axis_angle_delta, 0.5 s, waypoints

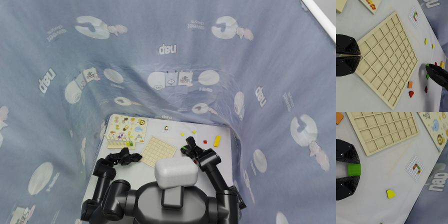R 460 -72 36, 49 41 -77, 64 -76 0, 24. L 367 239 15, 34 -72 -61, -91 -42 -1, 0. Camera -95 15 1438, 52 3 -85, 8 -100 1

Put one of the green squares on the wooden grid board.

right position: -0.6 16.1 1.0; rotation: 0.01 -0.01 1.00 21.8; gripper: 0.0
left position: -0.2 0.2 -0.5; rotation: 0.31 0.80 0.52 0.8
